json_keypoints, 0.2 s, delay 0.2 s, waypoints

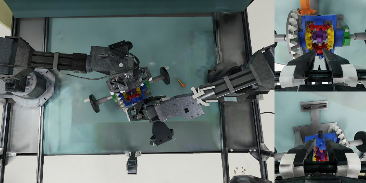R -115 -34 144, 11 25 -96, -35 92 20, 22. L -37 7 171, -5 1 -100, 35 -94 -3, 15. Camera -161 -10 797, 16 -2 -99, -2 -100 2
{"right": {"points": [-128.7, -64.2, 259.3, -108.0, -53.5, 139.8, -122.4, -15.2, 148.0]}, "left": {"points": [-31.3, 6.0, 290.4, -30.7, -9.3, 170.1, -42.9, 23.6, 171.0]}}

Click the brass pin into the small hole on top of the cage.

{"right": {"points": [-117.8, -91.5, 261.4, -97.9, -79.8, 141.8, -112.0, -42.0, 150.3]}, "left": {"points": [-9.8, 17.3, 300.4, -9.3, 1.2, 180.2, -22.0, 34.0, 180.9]}}
